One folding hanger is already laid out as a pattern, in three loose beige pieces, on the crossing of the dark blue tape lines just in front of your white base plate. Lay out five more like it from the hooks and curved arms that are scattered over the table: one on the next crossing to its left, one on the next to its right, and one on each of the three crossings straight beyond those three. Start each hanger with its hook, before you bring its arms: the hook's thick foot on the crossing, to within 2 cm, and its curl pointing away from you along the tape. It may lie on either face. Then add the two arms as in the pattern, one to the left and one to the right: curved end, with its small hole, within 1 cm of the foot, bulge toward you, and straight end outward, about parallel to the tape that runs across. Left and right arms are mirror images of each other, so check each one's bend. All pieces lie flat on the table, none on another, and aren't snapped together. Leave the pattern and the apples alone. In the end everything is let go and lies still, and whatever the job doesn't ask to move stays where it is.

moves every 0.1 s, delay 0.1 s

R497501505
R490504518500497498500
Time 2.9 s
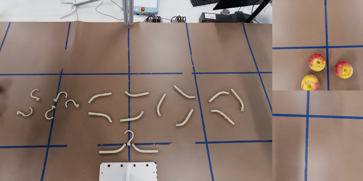C569 R698651317504600501600496506087 L279637322501600505600499499088

R476510538499493497500
R457517563499488495500
R431526587498483493500
R400535607499478492500
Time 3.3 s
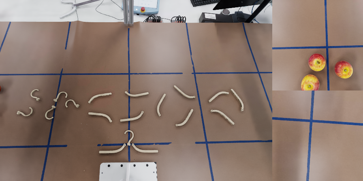C569 R693653324507600500599493510087 L279637322501600505600499499088

R413530588499482493500
R383538596500479493500
R409529569500484495500
R370539578500480496500
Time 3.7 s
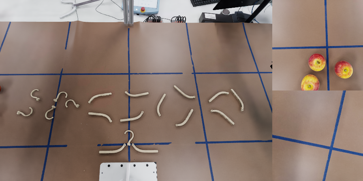C569 R670661347513599501596487527087 L279637322501600505600499499088

R396531558500485497500
R349542566501480497500
R379533548501485498500
R407525534501488499500
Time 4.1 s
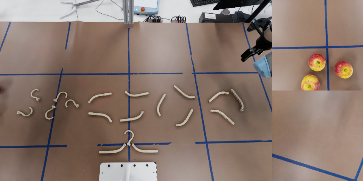C569 R642670363516599503590485540087 L279637322501600505600499499088

R362534535502484500500
R390527525501487500500
R323540524502481501500
R355532516501485501500
